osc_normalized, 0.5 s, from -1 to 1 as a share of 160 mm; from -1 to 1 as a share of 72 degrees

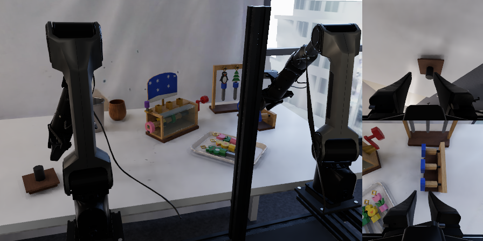R 433 -332 109, 50 16 -85, 15 -98 -10, 27. L 267 416 94, 6 42 -91, -96 -22 -17, 53. Camera -578 232 528, 90 -20 -40, -22 -98 0

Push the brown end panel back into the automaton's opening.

[0.000, 0.000, 0.000, 0.000, 0.000, 0.000, 0.46, -0.036, 0.073, 0.004, -0.010, 0.054, 0.039, -0.06]
